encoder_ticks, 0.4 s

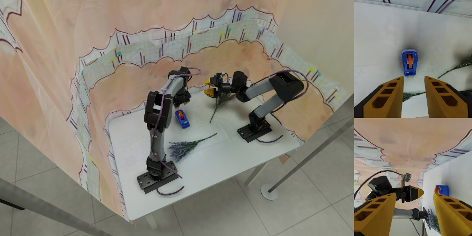R joints 12 72 14 54 -44 82, 281 -133 180, 56 83 -5, 4 -9 -100, 65. L joints -46 105 89 -64 0 -46, 269 37 129, 13 -13 -98, -1 -99 13, 33. Camera -385 393 983, 54 -27 -80, -45 -89 0
2190,2866,2209,2658,1550,2986,65,1528,3242,3065,1321,2045,1529,33

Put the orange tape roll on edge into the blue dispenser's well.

done
